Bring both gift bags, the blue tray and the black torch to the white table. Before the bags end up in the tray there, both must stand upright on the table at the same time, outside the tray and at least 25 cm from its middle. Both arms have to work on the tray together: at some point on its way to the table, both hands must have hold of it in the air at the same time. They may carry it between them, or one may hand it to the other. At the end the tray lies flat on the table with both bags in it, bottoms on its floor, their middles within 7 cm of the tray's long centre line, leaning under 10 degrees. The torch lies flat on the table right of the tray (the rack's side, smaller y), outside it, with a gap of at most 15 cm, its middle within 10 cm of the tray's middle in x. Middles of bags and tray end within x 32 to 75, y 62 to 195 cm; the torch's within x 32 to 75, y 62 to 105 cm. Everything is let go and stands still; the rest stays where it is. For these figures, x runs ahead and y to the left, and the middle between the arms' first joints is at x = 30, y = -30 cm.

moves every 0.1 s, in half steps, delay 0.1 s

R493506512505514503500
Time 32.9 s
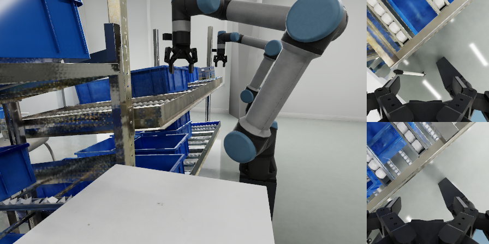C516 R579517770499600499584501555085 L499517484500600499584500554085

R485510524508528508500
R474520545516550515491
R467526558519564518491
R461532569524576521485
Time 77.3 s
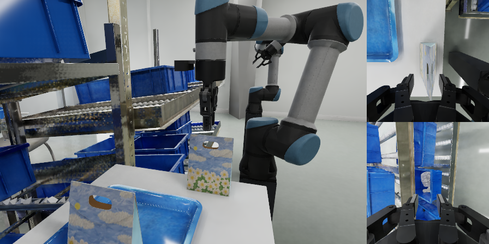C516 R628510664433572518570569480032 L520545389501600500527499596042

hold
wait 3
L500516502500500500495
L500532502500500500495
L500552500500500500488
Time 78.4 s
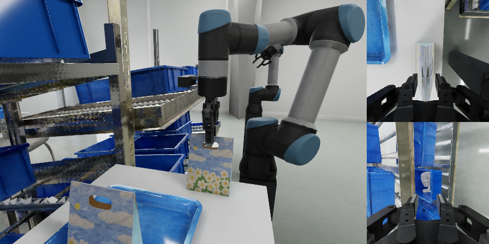C516 R628510664433572518570569480032 L520555390500600501526499596028

L500514500500500500474
L500502500500500500474
L500500500500500500485
hold
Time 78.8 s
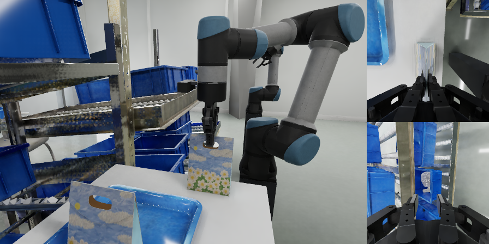C516 R628510664433572518570569480032 L520558390500600501526499597004

hold
L500486498
L500470498
L500452500
L500442500
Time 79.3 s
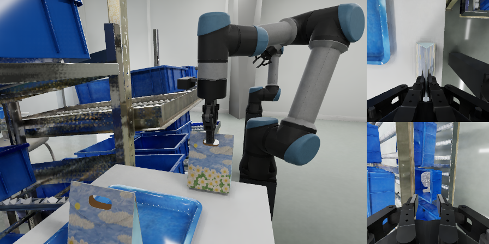C516 R628510664433572518570569480032 L520555390500600501526499597004

L500448500
L500456498
L500478500
L500488500
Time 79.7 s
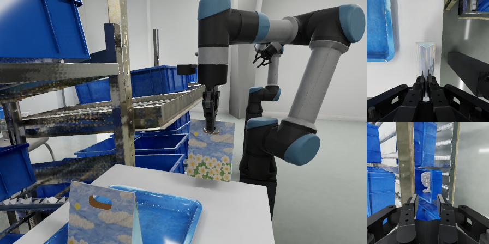C516 R628510664433572518570569480032 L520547390500600501526499597004

hold
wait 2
L482498484
L463498466
L433498436
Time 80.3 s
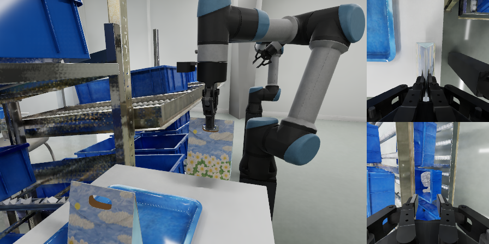C516 R628510664433572518570569480032 L519546389500600501526499597004

L415498420
L399498405
L396500404
L396500402
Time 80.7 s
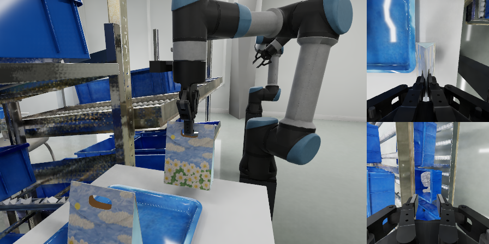C516 R628510664433572518570569480032 L503545375500600500526500597004

L396500402500502500497
L398502403
L401508407
L428534433
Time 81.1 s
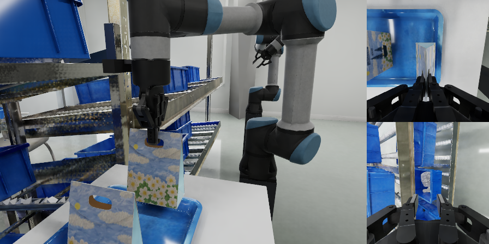C516 R628510664433572518570569480032 L485545357500600500527500596004

L454558456
L484568483
L494562491
L500538500500500498526
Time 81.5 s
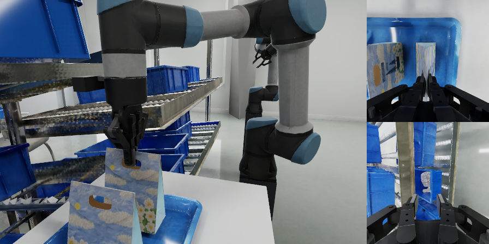C516 R628510664433572518570569480032 L476553350500600500527500596004

L500520500500500498526
L500506500500500498526
L502506500500500500514
L500506500
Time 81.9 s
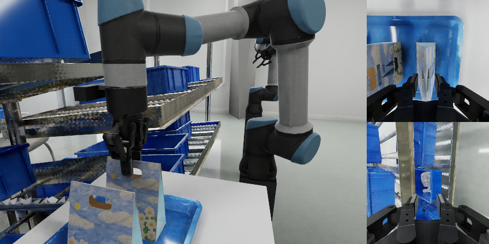C516 R628510664433572518570569480032 L476556350500600500527500596029

hold
hold
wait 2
L500476500
L500452500
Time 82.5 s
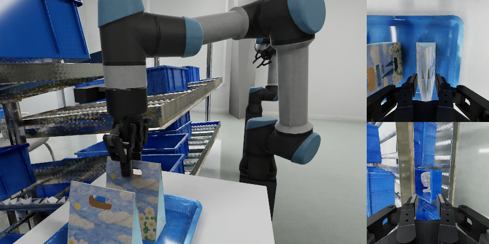C516 R628510664433572518570569480032 L477556350500600500527500596031

L507422519
L514410540
L532434589
L543466623500500502500
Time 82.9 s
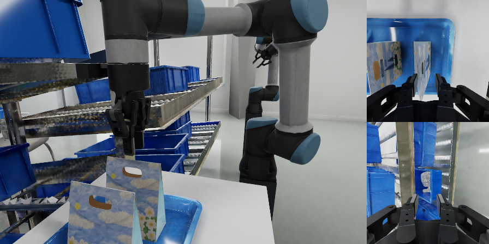C516 R628510664433572518570569480032 L478545354501600500527500596031

L553492648
L551492648501500504500
L553494648
L551494650501500504500
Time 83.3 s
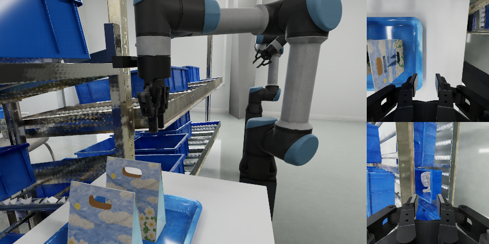C516 R628510664433572518570569480032 L487543380500600501527499596031

L553494648
L553494650501500504500
L553496648
L551498650501500504500
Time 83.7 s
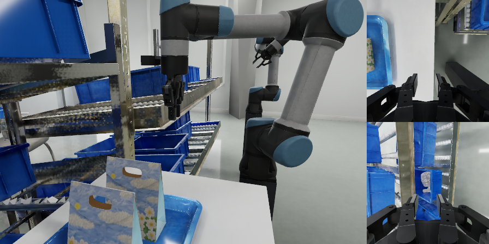C516 R628510664433572518570569480032 L497542406498600501527499596031

L549502649501500504500
L549506651501500506500
L545512650502500508500
L543518650502498508500
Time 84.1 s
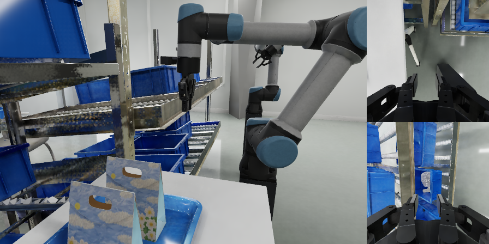C516 R628510664433572518570569480032 L505543434495600502527500596031

L539524649502498508500
L537528650502498508500
L532534649502498510500
L528540648503496512500
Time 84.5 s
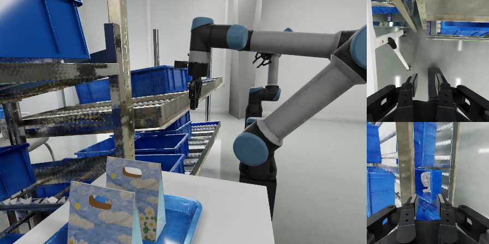C516 R628510664433572518570569480032 L512547461490599503526500597031

L524546647503496514500
L521548645503496514500
L521552645504498516500
L521556643504496517500
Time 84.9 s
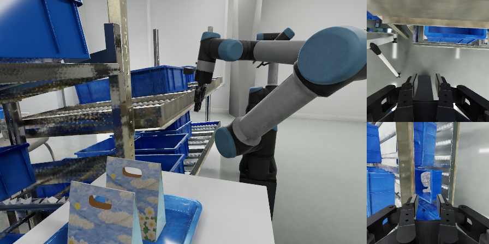C516 R628510664433572518570569480032 L516555488482598504524500597031

L518562642505496521500
L518566640503494522500
L515572638504494526500
L516578634505492528500
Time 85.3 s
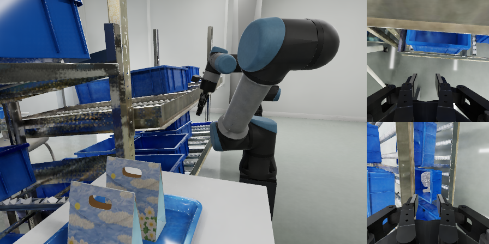C516 R628510664433572518570569480032 L519566514469595506521500598031

L513584631506492532500
L513586629506492532500
L513590627505492536500
L512592623505492536500
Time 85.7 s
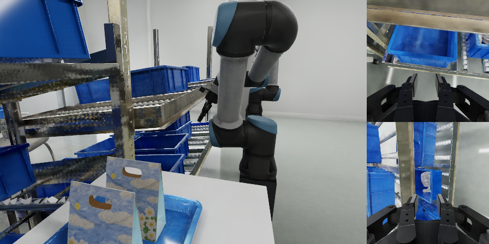C516 R628510664433572518570569480032 L522581538451587507516501599031

L511586613505492536500
L511578602506492532500
L509556578506494523505
L506542558504496516505
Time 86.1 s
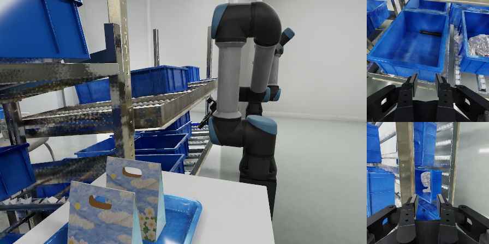C516 R628510664433572518570569480032 L524596557434574507511501599031

L503518528502498508500
L501508514
hold
hold
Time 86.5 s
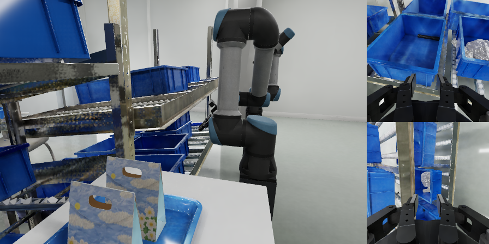C516 R628510664433572518570569480032 L524600563430571506509500600035

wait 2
L498502525495512503500
L495504547489524507500
L488510587481542513500
L483512609475552516500
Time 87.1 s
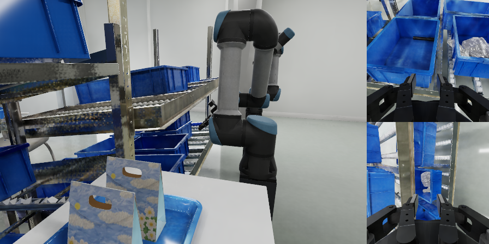C516 R628510664433572518570569480032 L524601568429569511519505598035

L481518632471560524500
L480518637469560526500
L477520640469558532500
L475518640469554534500
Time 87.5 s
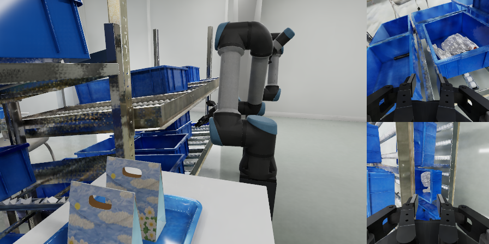C516 R628510664433572518570569480032 L521604592426562526550526583035

L470520639471548542500
L468518640474544544500
L460518640477536549500
L457516642481530550500
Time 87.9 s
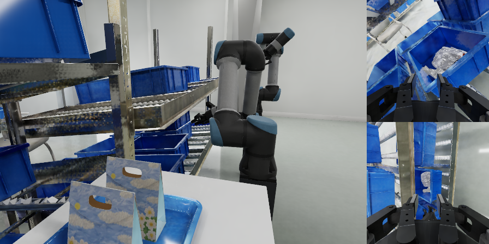C516 R628510664433572518570569480032 L516606618421548540561553559035

L443512644488516552500
L432506644494508551500
L415498634503496545500
L407492624510490539500
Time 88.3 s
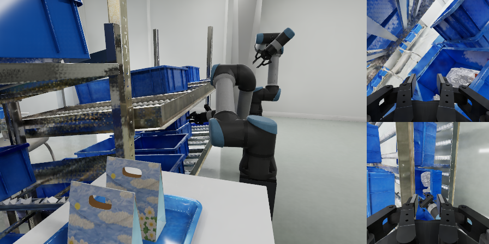C516 R628510664433572518570569480032 L504608647413521546544575549035

L393486602516486531500
L388482587519484526500
L376478563519486518500
L368476549518488514500
